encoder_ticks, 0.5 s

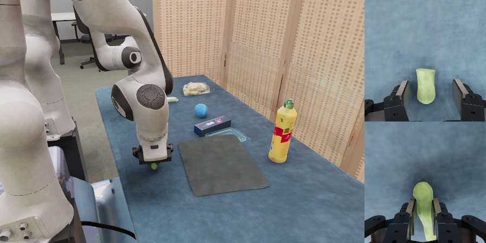R joints 22 7 -2 -159 90 158 -14, 327 -119 27, 7 42 -90, -99 15 -1, 16. L joints -16 10 14 -157 -49 161 89, 368 246 25, 1 -21 -98, -100 -2 0, 44. Camera 184 -825 573, 29 83 -48, 94 -33 0
2295,2131,2028,234,3068,3843,1894,16,1865,2158,2204,261,1488,3880,3056,44

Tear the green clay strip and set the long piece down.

2295,2131,2028,234,3069,3843,1894,42,1864,2166,2205,274,1494,3875,3050,36
